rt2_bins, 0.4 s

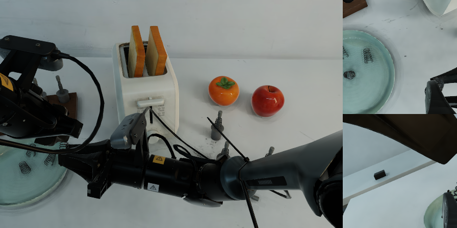R 318 184 136, 20 98 6, 93 -17 -34, 18. L 319 193 195, 48 -16 -86, -30 -95 0, 27. Camera 19 29 507, 73 -2 -68, -1 -100 2

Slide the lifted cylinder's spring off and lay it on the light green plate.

0 128 128 128 128 128 128 219 132 128 117 128 128 128 183
